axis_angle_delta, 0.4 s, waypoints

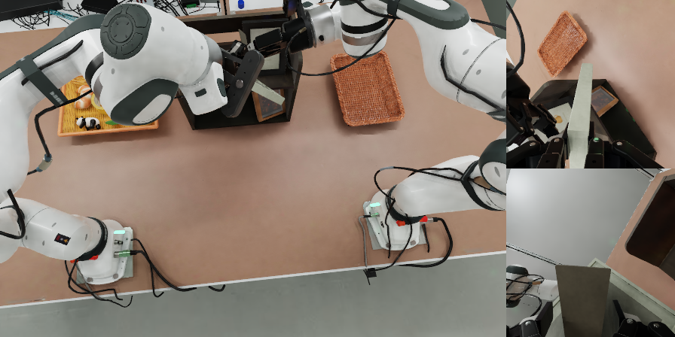R 358 -33 488, -15 97 -18, 45 -10 -89, 70. L 258 -25 526, 33 -41 -85, -67 53 -52, 21. Camera -145 -13 1113, 30 -2 -95, -11 -99 -1

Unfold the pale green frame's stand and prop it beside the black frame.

right position: -0.2 -0.4 0.1; rotation: -0.51 -0.13 -0.85 0.2; gripper: 6.9
left position: 0.0 0.0 0.0; gripper: 0.0
